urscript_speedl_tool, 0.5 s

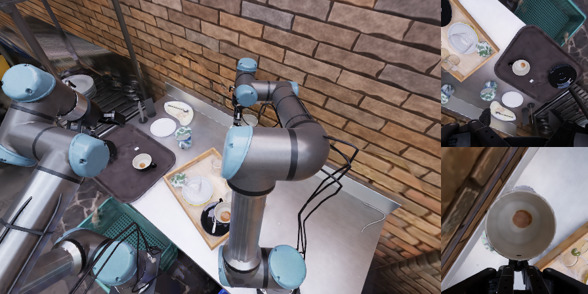R 80 770 762, -9 100 0, -7 0 -100, 14. L -364 526 506, 3 87 49, -100 2 3, 88. Camera 958, 0 79 62, 100 -1 0

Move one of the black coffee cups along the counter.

speedl(in_tool([0.176, 0.196, 0.046, -0.06, 0.00, -0.64]), a=5) # right
rq_move(255) # right
speedl(in_tool([0.000, 0.000, 0.000, 0.00, 0.00, 0.00]), a=5) # left
rq_move(0) # left
